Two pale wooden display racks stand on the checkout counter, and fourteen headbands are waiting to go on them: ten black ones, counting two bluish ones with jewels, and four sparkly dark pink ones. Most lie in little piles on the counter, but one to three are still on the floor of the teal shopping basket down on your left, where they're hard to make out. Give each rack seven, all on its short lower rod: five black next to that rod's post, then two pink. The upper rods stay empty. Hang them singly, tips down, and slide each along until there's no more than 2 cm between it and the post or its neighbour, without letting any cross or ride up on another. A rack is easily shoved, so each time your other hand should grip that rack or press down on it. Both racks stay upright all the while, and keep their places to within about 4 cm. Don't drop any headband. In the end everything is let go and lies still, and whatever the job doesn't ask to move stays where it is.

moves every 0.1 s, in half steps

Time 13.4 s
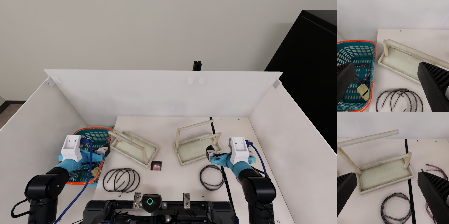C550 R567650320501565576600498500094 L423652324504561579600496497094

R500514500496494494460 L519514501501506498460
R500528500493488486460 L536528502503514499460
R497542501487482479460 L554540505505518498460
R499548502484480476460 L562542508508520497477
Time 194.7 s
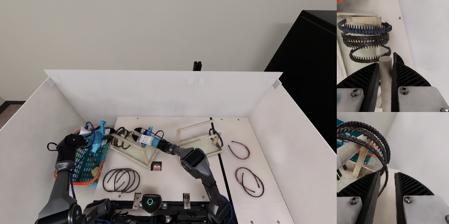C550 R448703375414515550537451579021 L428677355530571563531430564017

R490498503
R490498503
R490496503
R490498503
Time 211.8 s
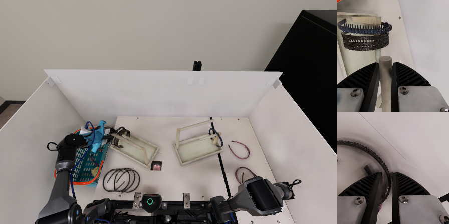C550 R620733286491599513430503429014 L428677355530571563531430564017

R485504505
R490504504501500503486
R495502502499500502486
hold
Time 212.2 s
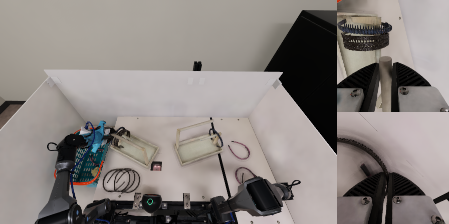C550 R619734286489598514430502429004 L428677355530571563531430564017

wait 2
R498494499
R498486499
R500478500
R502470501
R504460502
R506456500
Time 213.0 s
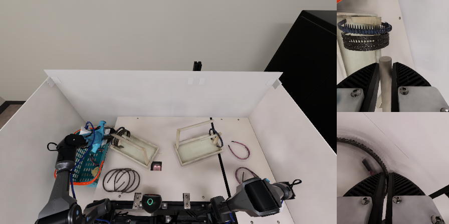C550 R618730287489598514429502430004 L428677355530571563531430564017

R505448498
R503444497
R503458497
R504474495
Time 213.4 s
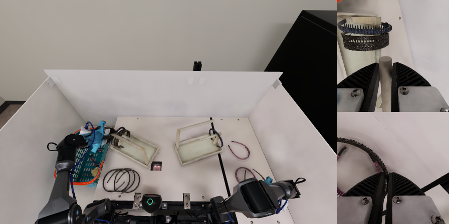C550 R618724287489598515429503429004 L428677355530571563531430564017

R504486495
R504488495
R504488495
R504488495
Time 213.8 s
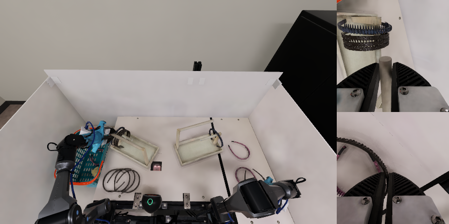C550 R618723287489598514429502429004 L428677355530571563531430564017

R503492497
R503494499
hold
hold
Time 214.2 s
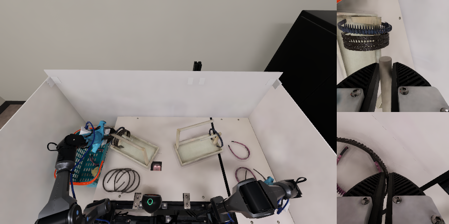C550 R619723286490599514429502429004 L428677355530571563531430564017

hold
hold
R485490515504490495497
R471482529508482490497
R452474543512472486497
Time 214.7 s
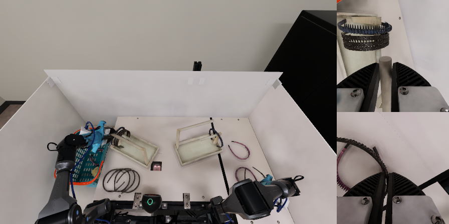C550 R617720289493599515434507425004 L428677355530571563531430564017

R440472551513468484497
R451480545512474487497
R451480545513474488497
R445476549514470486497
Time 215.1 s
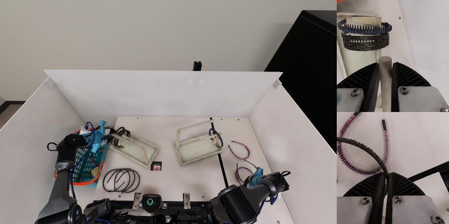C550 R609715295499598520448517416004 L428677355530571563531430564017

R453480541513474488497
R450478544514474486497
R444476546517470485497
R454482539513476488497
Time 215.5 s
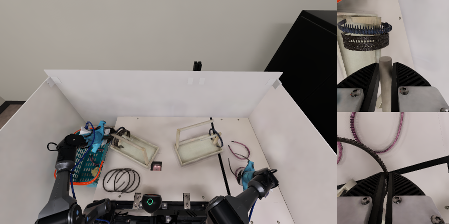C550 R601710302504596527464527411004 L428677355530571563531430564017

R455480542516474487497
R449476546517468485497
R461482536513476488497
R458478539516474487497
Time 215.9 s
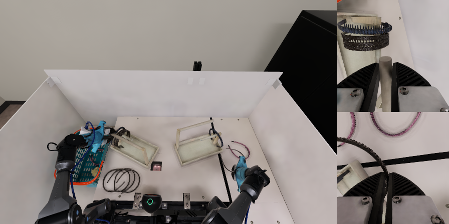C550 R594706308506594535481535408004 L428677355530571563531430564017

R454474544519470484497
R445468551523464481497
R442466552525464482497
R441464549525464482497
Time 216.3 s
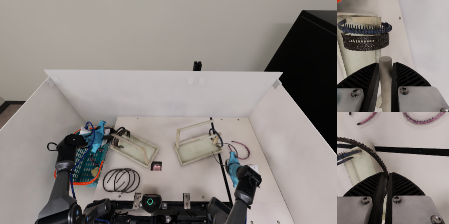C550 R585700315506588547505546412004 L428677355530571563531430564017

R442464546525464482497
R445462545525462482497
R446462543525462480497
R446460543525462480497
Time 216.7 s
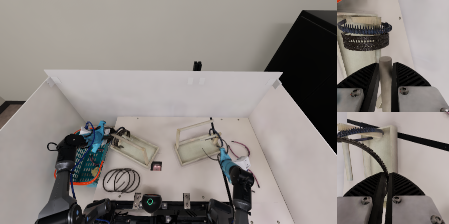C550 R575694322502581559529556422004 L428677355530571563531430564017

R446460543525462480497
R446460543525464480497
R446456543527464481497
R443452544529464482497
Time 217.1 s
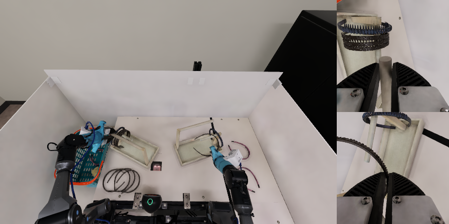C550 R566689327496574567551559438004 L428677355530571563531430564017

R441448543529462482497
R437446543530462480497
R436444545532462481497
R432444544532462481497
